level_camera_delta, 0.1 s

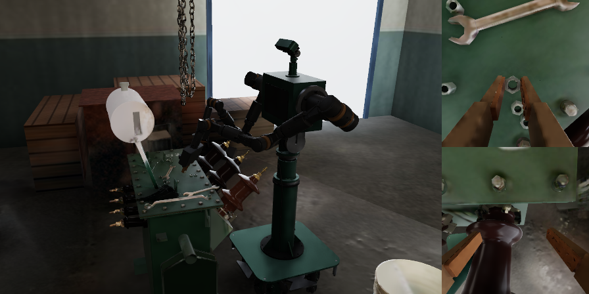R -133 795 2201, -27 96 -9, -31 0 95, 72. L -189 802 1855, -36 91 18, 44 0 90, 15. Camera 838, 0 34 94, 100 0 0

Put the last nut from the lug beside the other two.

R499499502 L531484474501505500485
